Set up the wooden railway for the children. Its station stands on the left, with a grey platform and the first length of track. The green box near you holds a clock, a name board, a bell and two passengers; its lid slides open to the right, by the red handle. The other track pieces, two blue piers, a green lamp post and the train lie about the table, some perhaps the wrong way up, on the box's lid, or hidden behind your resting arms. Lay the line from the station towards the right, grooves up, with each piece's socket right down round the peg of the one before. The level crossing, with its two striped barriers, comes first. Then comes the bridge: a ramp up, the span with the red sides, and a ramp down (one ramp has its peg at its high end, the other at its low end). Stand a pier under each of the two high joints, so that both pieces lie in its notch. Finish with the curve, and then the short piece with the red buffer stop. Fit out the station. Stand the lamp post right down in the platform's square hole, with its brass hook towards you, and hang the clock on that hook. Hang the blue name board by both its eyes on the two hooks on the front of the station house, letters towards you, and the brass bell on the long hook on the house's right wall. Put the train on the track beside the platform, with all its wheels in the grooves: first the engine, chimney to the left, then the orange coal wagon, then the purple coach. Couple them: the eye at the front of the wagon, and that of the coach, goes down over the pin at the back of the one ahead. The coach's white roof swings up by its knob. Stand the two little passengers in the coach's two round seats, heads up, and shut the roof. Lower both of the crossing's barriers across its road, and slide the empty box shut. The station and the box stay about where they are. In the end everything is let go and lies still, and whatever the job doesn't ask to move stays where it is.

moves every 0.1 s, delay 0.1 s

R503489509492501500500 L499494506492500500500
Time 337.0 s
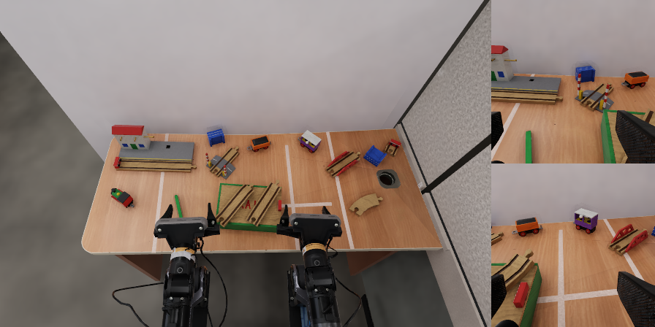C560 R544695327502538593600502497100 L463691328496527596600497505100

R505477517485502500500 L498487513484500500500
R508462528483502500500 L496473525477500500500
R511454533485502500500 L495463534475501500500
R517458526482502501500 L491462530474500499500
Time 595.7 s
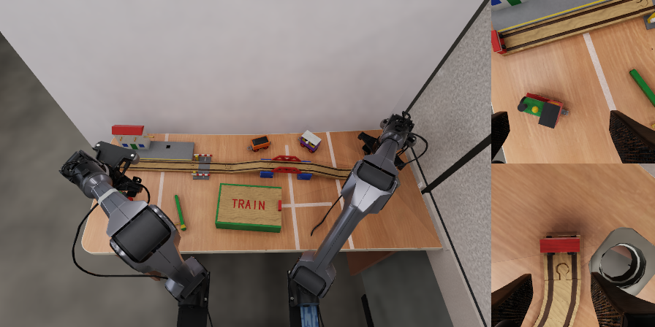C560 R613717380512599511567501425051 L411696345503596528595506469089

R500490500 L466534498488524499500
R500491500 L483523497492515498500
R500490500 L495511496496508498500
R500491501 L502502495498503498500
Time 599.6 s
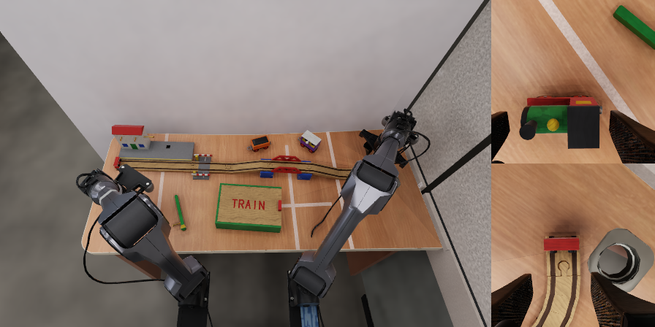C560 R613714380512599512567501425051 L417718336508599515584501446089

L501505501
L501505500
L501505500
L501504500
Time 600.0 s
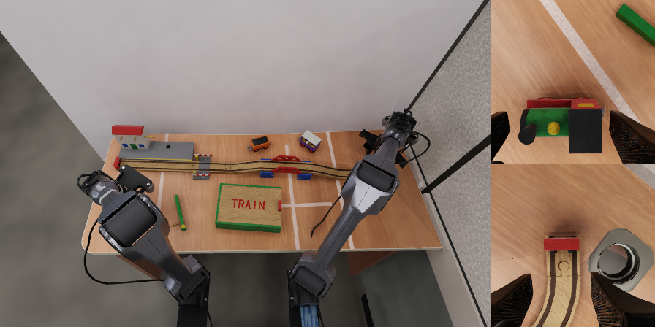C560 R613714380512599512567501425051 L417719336508599515584501446089

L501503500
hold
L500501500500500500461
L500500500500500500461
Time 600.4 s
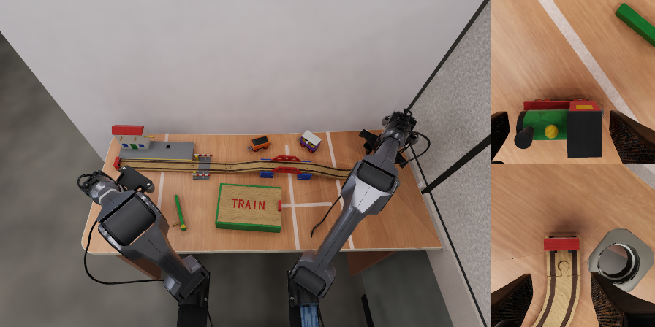C560 R613714380512599512567501425051 L417720336509599514584500446082

L500500500500500500475
L500500500500500500487
L500500500500500500487
L500500500500500500487
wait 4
L498488509500496500490
L495476519500493500490
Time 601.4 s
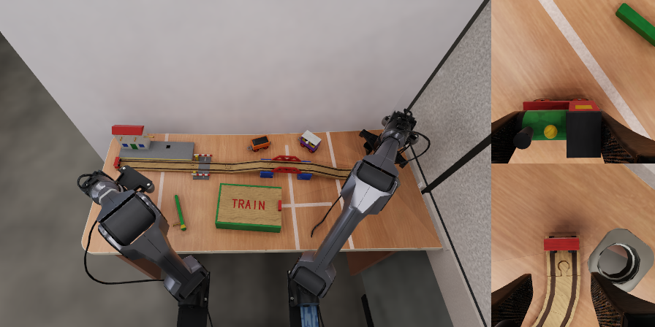C560 R613714380512599512567501425051 L417720337509599514584500446064

L489475540501485500490
L485480554500479500490
L483487562500475499490
L482489564499473499490
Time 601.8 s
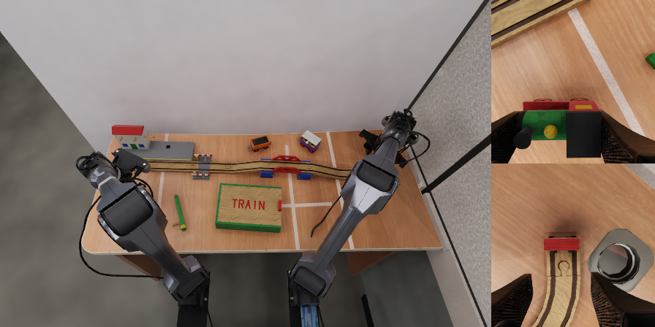C560 R613714380512599512567501425051 L413714351506598518592501460064

L482489564499473499490
L481488563499473499490
L483496547499478500490
L484504532499484500490
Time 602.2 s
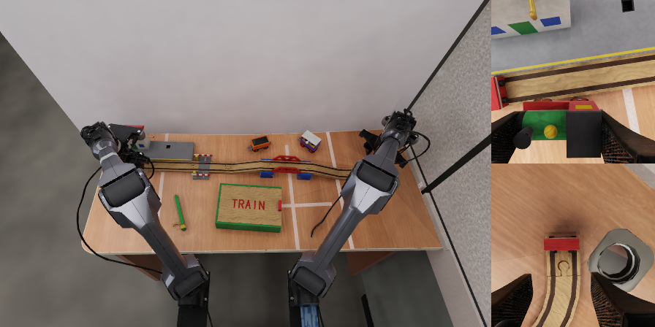C560 R613714380512599512567501425051 L407713374502598518599500487064

L489505514499491500490
L493501504499495501490
L497495500
L497492500
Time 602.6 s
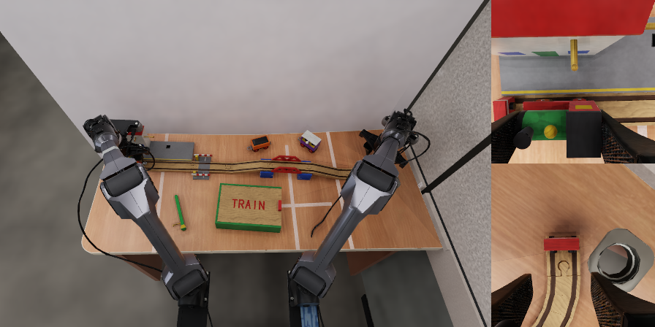C560 R613714380512599512567501425051 L404716379501598517600499497064

L497492500
L497492500
L498493500
L499494500
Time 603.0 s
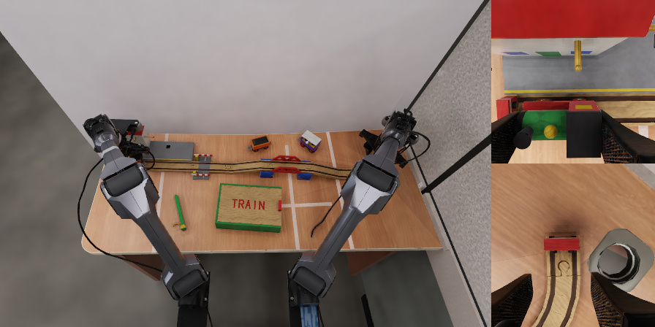C560 R613714380512599512567501425051 L404716379500599517600500498064

L499495500
L500495500
L500496500
L500498500
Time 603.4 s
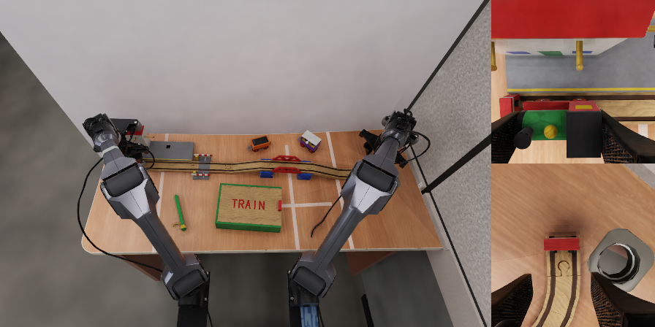C560 R613714380512599512567501425051 L404715379500599517600501498064

hold
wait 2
L498501500
L497501500
L496504500
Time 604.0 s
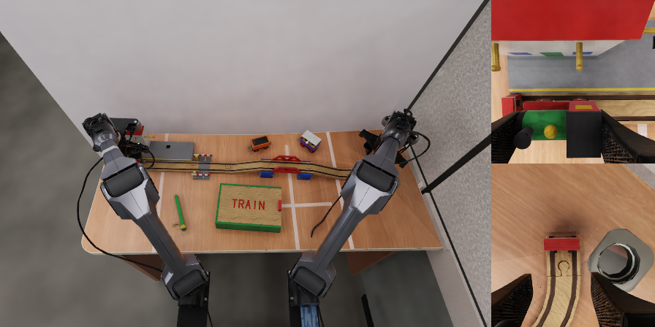C560 R613714380512599512567501425051 L404714379499598517600501498064

L497507500
L497507499
L498507498
L498507498
L498507498
L498507498
L498507498
L499506499
L499505499
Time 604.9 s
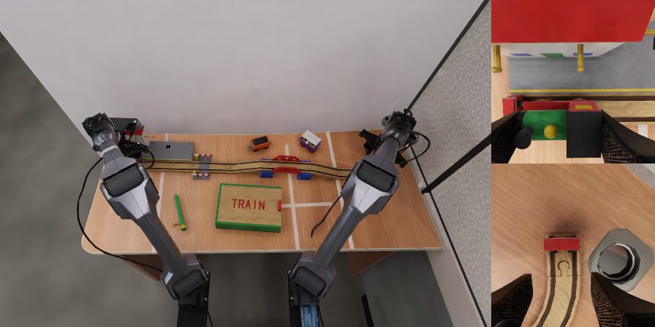C560 R613714380512599512567501425051 L404715379500599517600501498064

L499503499
hold
hold
hold
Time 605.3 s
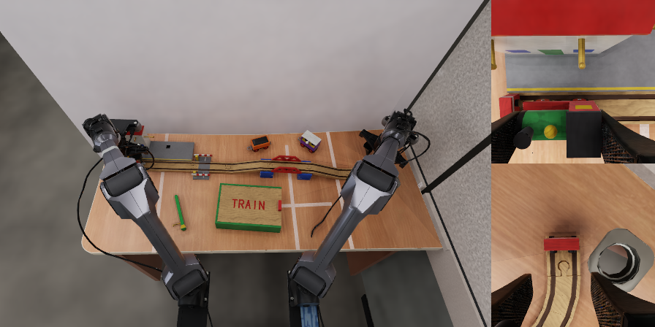C560 R613714380512599512567501425051 L404716379500599516600500498064

hold
L499496502
L498493502
L498496502
L499499501
L500503499
L500504499
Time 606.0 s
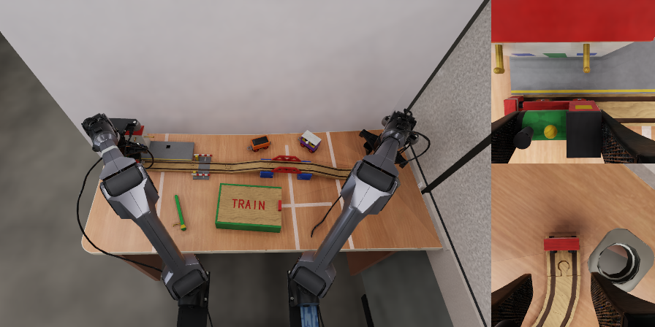C560 R613714380512599512567501425051 L403715380500599517600501498064

L500503500
hold
hold
hold
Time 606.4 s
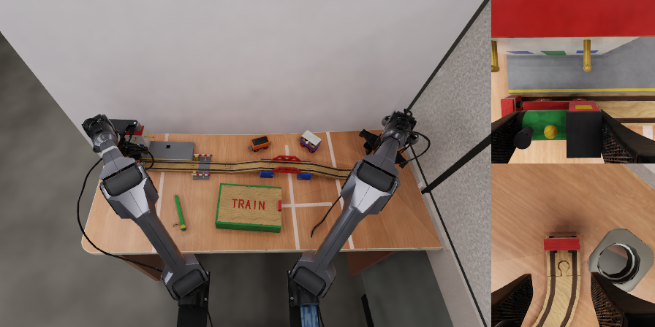C560 R613714380512599512567501425051 L403716379500599516600500498064

hold
L500501500
L500502500
L500504500
L500505500
L500504500
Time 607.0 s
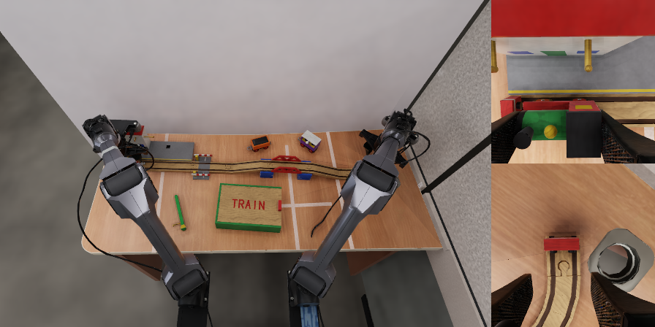C560 R613714380512599512567501425051 L403717379500599517600501498064

L500502500
hold
hold
hold
L500500500500500499514
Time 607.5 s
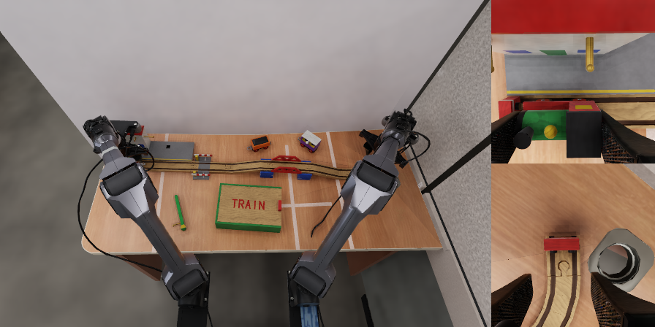C560 R613714380512599512567501425051 L403718379500599517600501498064

L500500500500500499510
L500500500500500499506
hold
hold
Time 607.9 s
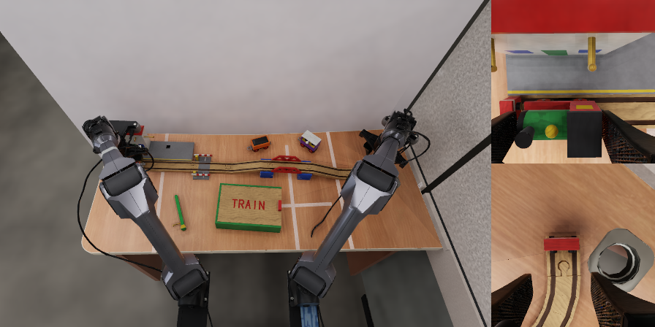C560 R613714380512599512567501425051 L402717379500599517600500498074

hold
L501488497
L501475494500500500500
L502463492501500501500
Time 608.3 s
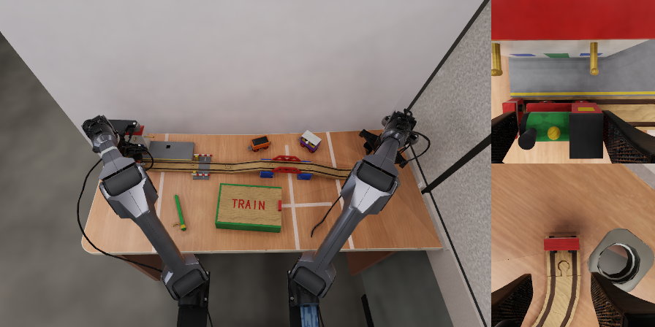C560 R613714380512599512567501425051 L402716380500598518600500498074

L502454491502500502500
L518465496504498502500
L535479500504497502500
L553492504504495500500
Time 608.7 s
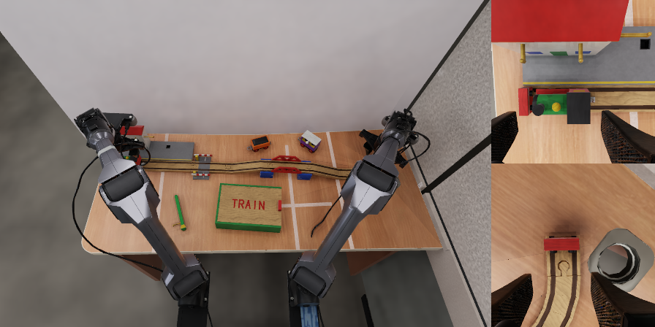C560 R613714380512599512567501425051 L405705377499598520600501499074

L564498510505494501500
L566497512506494501500
L565496512507493502500
L564495511508493502500
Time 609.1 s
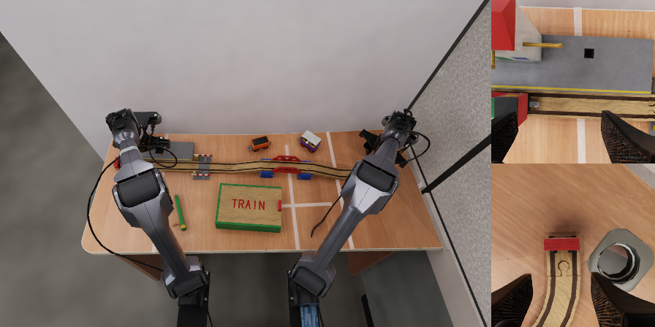C560 R613714380512599512567501425051 L426705380499597523600500504074

L564496511508493502500
L564496510508493501514
L564496511508493501514
L564495511508493501508
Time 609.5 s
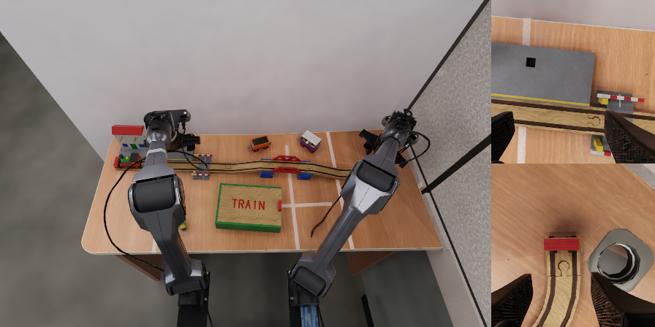C560 R613714380512599512567501425051 L448705383496596529599501511083

L564495511508493501500
L564495510508493501500
L564495510508493501500
L565496510508493501500
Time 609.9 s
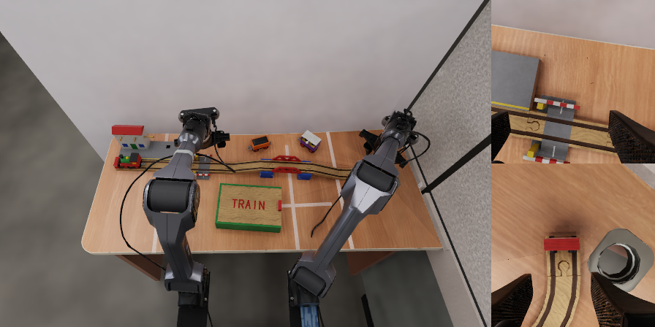C560 R613714380512599512567501425051 L469704386493594534598501518087

L565498512508493501500
L565499512507493500500
L564499511507493500500
L564499509506493501500
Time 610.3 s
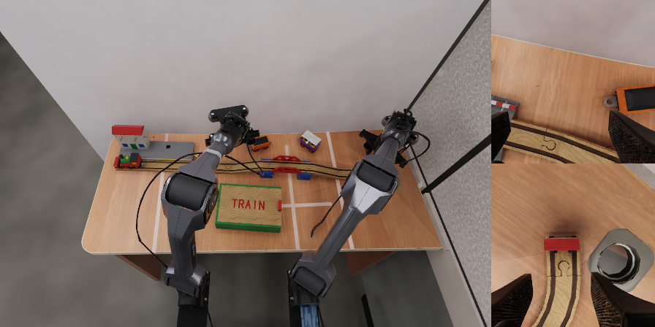C560 R613714380512599512567501425051 L492704389490591541597500524087

L563499509506492501500
L553504510505493501500
L543510511504494501500
L523508508503496502500
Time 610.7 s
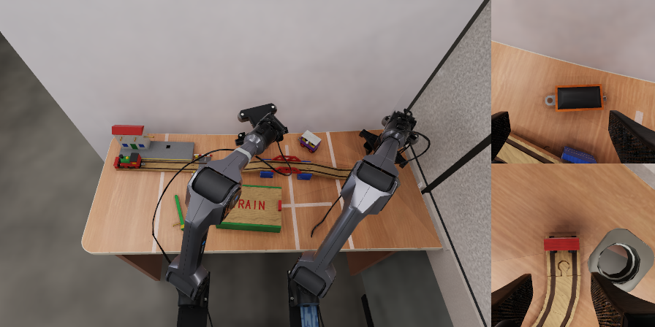C560 R613714380512599512567501425051 L513705393487588545595498531087

L508504503502498502500
hold
L499498501
L499498500
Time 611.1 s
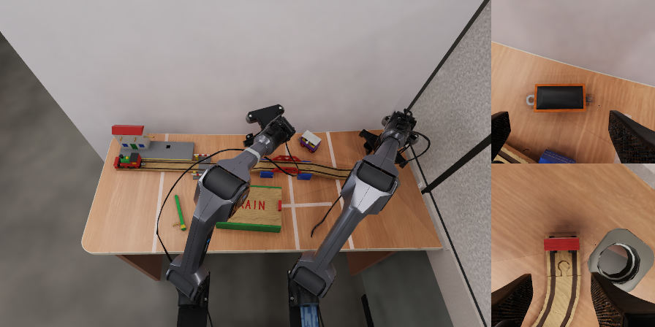C560 R613714380512599512567501425051 L517707394486588546594498533087

L499498500
hold
hold
hold
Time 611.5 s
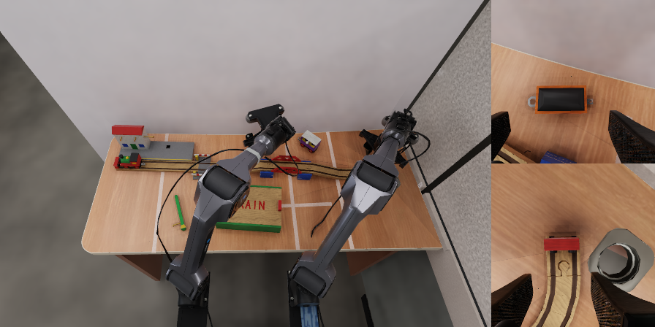C560 R613714380512599512567501425051 L516707395485587547594499533087

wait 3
L497509505
L495519511
L493528516
L493534519
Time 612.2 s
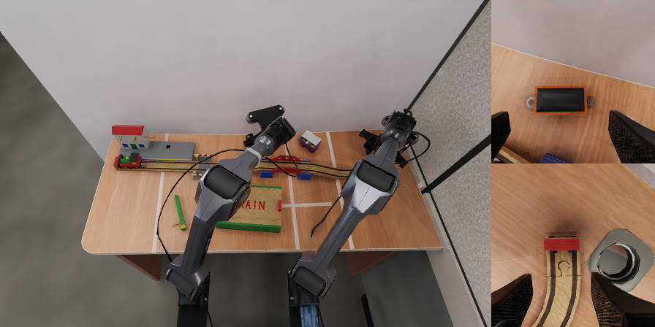C560 R613714380512599512567501425051 L516710395484587547594500533087

L494528518
L496521515
L498511511
L500504509
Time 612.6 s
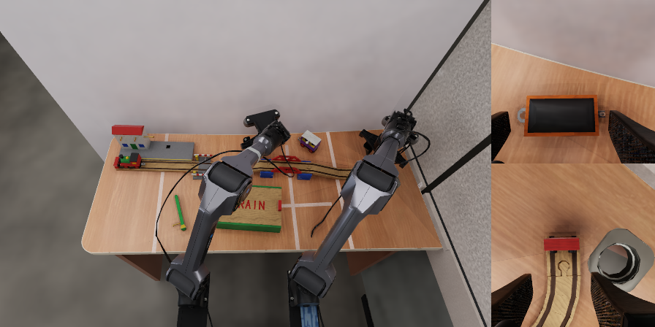C560 R613714380512599512567501425051 L514719399483588545594501533087

L501500507
L501499506
L501500505
L500500505
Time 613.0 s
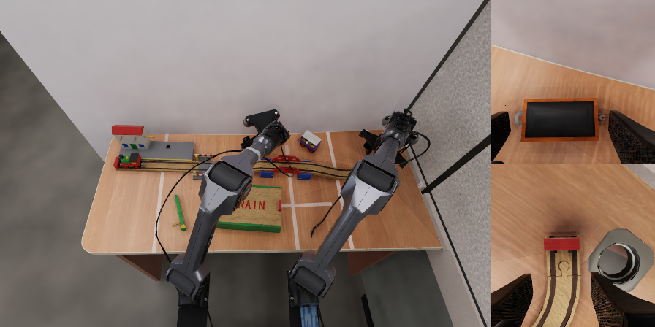C560 R613714380512599512567501425051 L514719400483587546594501533087

L500500505
L500500503
L500500501500500500461
L500501500500500500461
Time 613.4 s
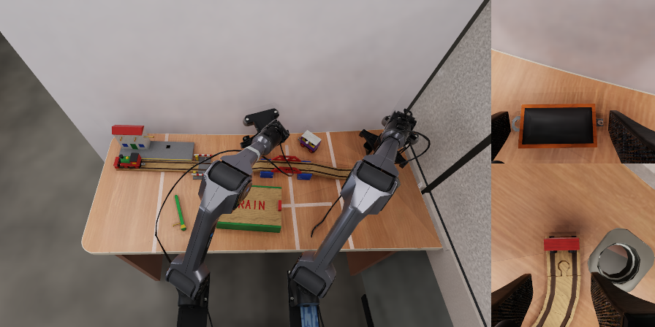C560 R613714380512599512567501425051 L514719401484587547594499533080

L500500500500500500475
L500500500500500500487
L500500500500500500487
L500500500500500500487
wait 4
L492486497500501501490
L483471495500502501490
L462465490500505501490
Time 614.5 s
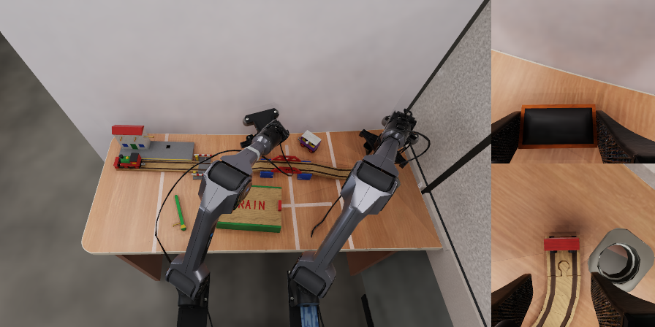C560 R613714380512599512567501425051 L513719401484587547595499533062

L445464485500506500490
L434475483500507500490
L432485483501508500490
L434492483501510500490
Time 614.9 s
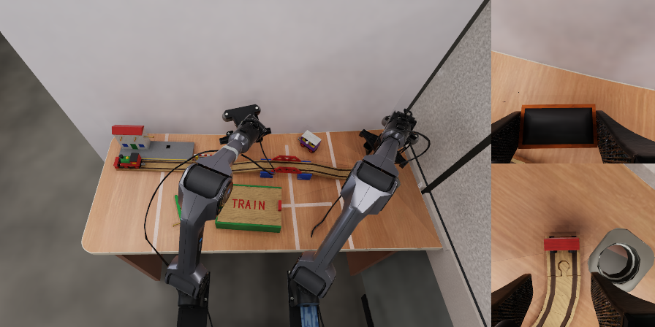C560 R613714380512599512567501425051 L495710396486588546596501527062

L435493483501510500490
L436493484502510500490
L436493484503510499490
L436493484503510499490
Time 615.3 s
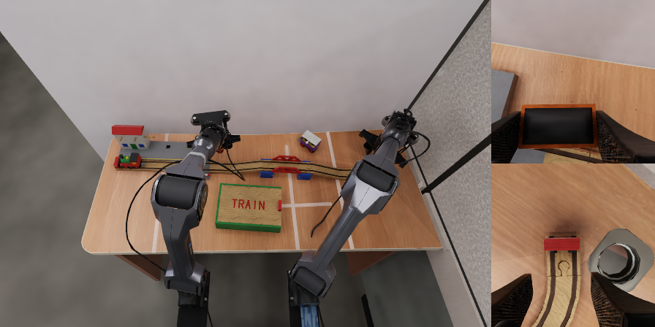C560 R613714380512599512567501425051 L471710390490588546598501518062

L436493485503510500490
L436493485503510500490
L436493485503510500490
L436493485503509500490
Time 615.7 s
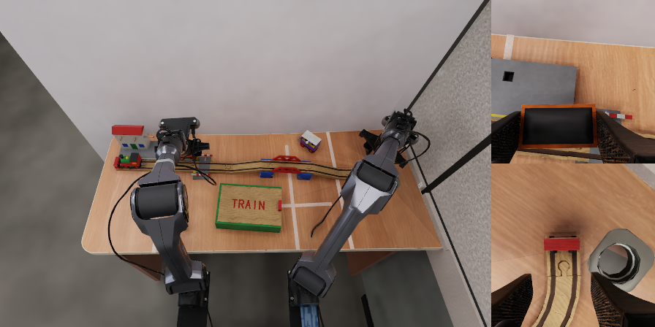C560 R613714380512599512567501425051 L448710385496588546600500509062

L437493484503510501490
L451501488502508500490
L465509493501507500490
L484509498500504499490
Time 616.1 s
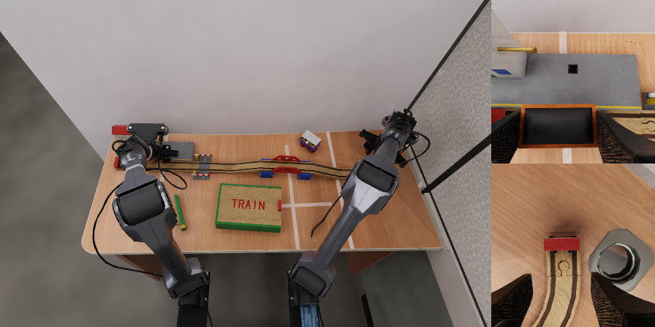C560 R613714380512599512567501425051 L427710380499587549600501501062

L498504500500503498490
L503499501
L504497501
L504497502
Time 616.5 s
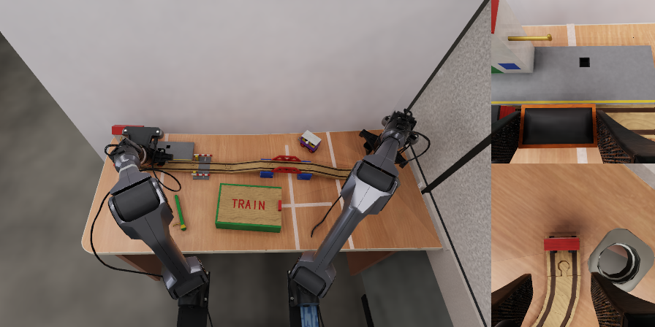C560 R613714380512599512567501425051 L424713379500587549600501498062

L504497501
L503497501
L502498501
L501498501
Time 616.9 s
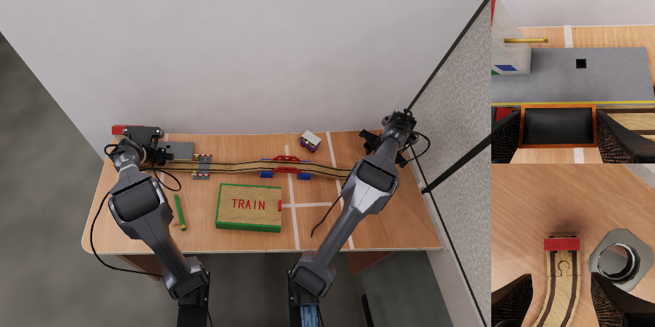C560 R613714380512599512567501425051 L425712380502587549600499498062

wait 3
L497498499
L495497498
L494497498
L496500499
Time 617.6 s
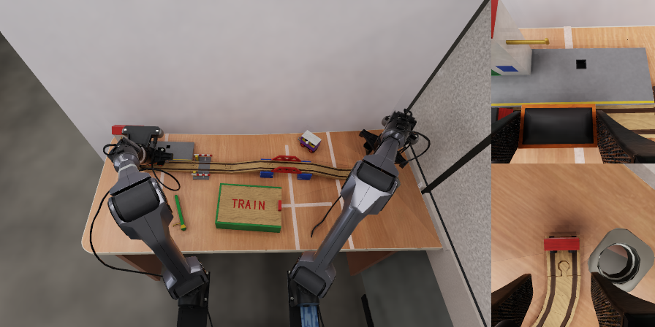C560 R613714380512599512567501425051 L424712379502587549600499497062

L498503499
L499505500
L499507500
L498507499
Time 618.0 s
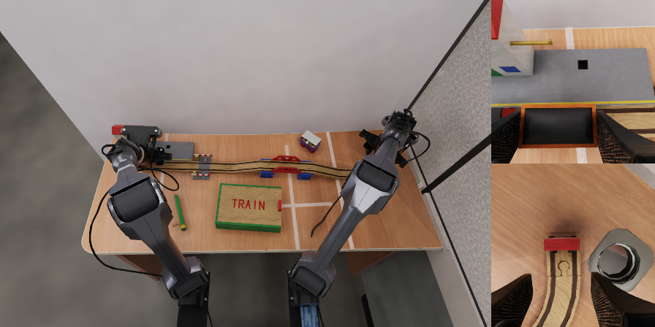C560 R613714380512599512567501425051 L424711380502587549600499497062

L498506499
L498505499
L497505499
L498505499
L497505499
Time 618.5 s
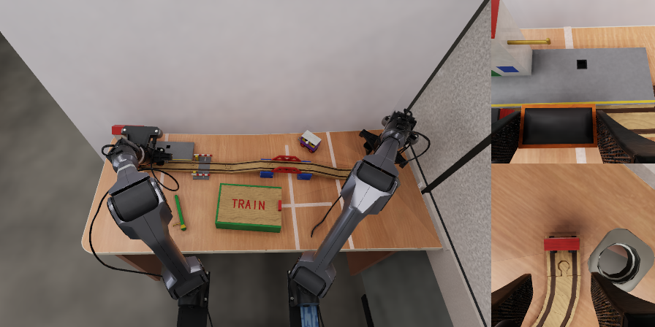C560 R613714380512599512567501425051 L424712380503587549600499497062

L498504499
L499502499
hold
hold
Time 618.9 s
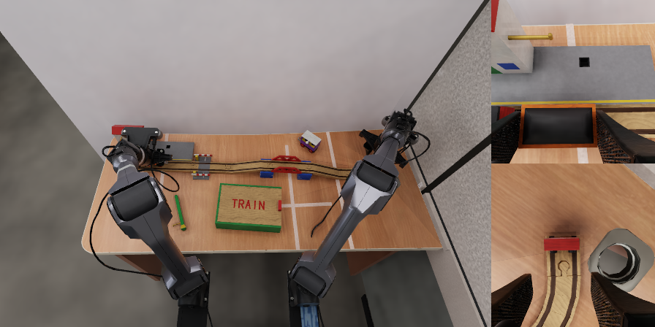C560 R613714380512599512567501425051 L424713379502587549600499497062

hold
hold
L499500500
L499501499
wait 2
L500502500
L500504500
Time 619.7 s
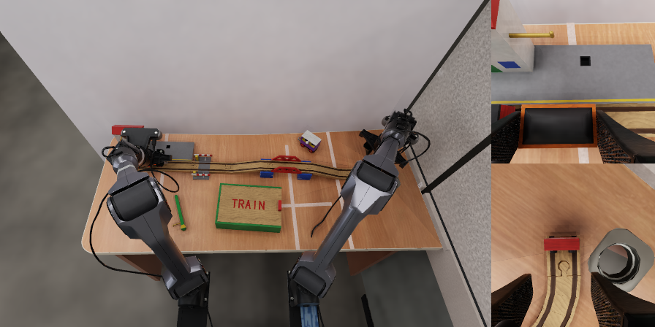C560 R613714380512599512567501425051 L423713379502587549600499498062

L500506500
L500508500
L500509500
L500510500
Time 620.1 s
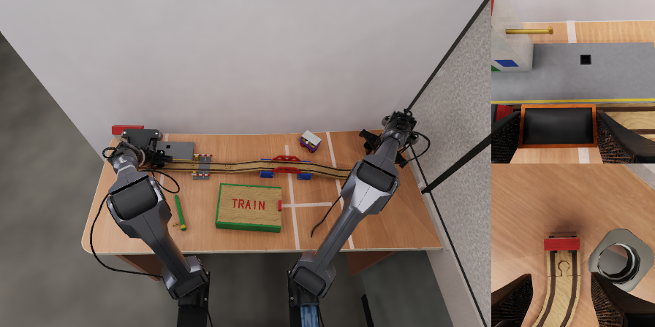C560 R613714380512599512567501425051 L423715379502587549600499498062

L500507500
L500504500
hold
hold
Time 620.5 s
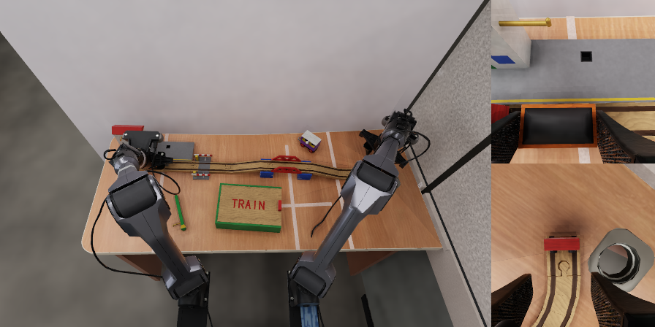C560 R613714380512599512567501425051 L423717379502587549600499498062

hold
R491499502504490500509 L500500500500500500514
R482498504507480500509 L500500500500500500510
R473496507511469499505 L500491495500500500507
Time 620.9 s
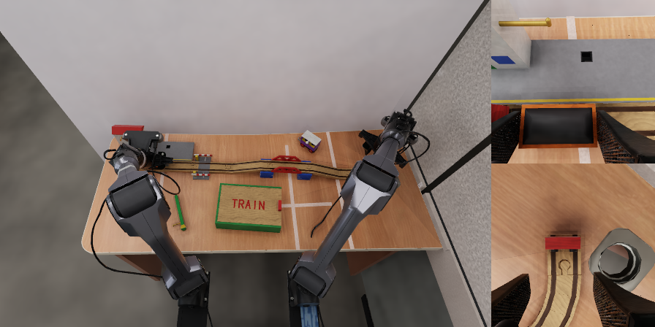C560 R612714380511598514570502428058 L423717379502587549600499498068

R469494510513464499500 L500483489
R467493511515461498500 L500475484
R466492511515460498500 L502471480
R466492510516460498500 L504481484
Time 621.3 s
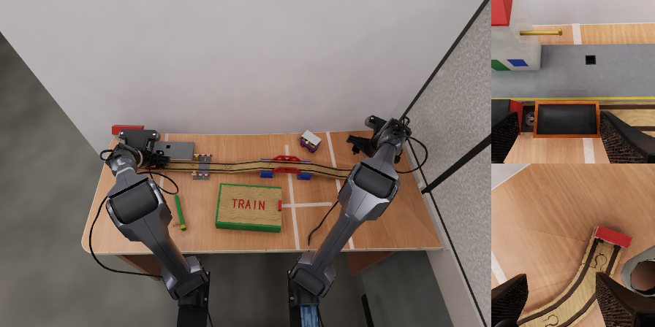C560 R602713382501595530592511461060 L422711377500586551600501499071

R466492510515461498500 L505491489
R465493509515461498500 L505498493
R465493509515461498500 L504500495
R464493508515461499500 L504500495
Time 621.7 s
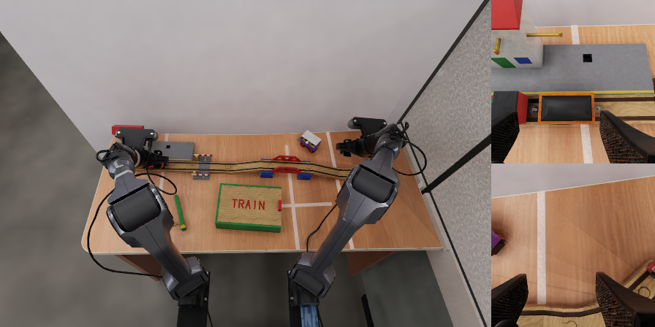C560 R590711386485589543599513507060 L422708375501586551600500498071

R463493506515460500500 L504499495
R461494505514460500500 L503499496
R460496504513459500500 L502499498
R463503506511465500500
